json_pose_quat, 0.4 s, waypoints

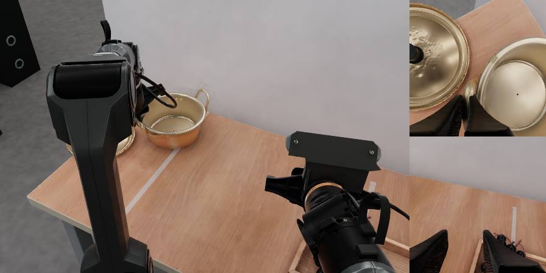R 263 -52 186, 80 21 -56, 27 -96 2, 37. L 344 391 81, 29 21 -93, 86 -49 16, 8. Camera -193 -101 651, 65 37 -66, 49 -87 0
{"right": {"position": [0.263, -0.052, 0.186], "rotation": [0.054, -0.874, -0.127, -0.466], "gripper": 0.037}, "left": {"position": [0.344, 0.391, 0.081], "rotation": [0.016, -0.844, -0.503, -0.184], "gripper": 0.008}}

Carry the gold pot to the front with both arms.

{"right": {"position": [0.311, 0.008, 0.195], "rotation": [0.054, -0.876, -0.158, -0.452], "gripper": 0.036}, "left": {"position": [0.354, 0.402, 0.081], "rotation": [-0.008, -0.890, -0.418, -0.181], "gripper": 0.000}}
